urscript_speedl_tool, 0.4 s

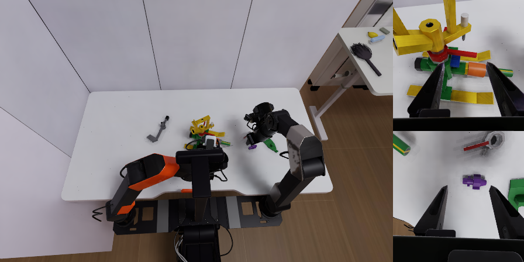R 270 856 424, -13 98 13, 91 7 41, 57. L 69 823 415, 12 37 92, 99 0 -13, 59. Camera 921, 1 87 49, 100 -1 0

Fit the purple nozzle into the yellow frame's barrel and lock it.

speedl(in_tool([-0.027, 0.013, -0.009, -0.08, -0.10, 0.05]), a=5) # right
rq_move(98) # right
speedl(in_tool([0.000, 0.000, 0.000, 0.00, 0.00, 0.00]), a=5) # left
rq_move(90) # left
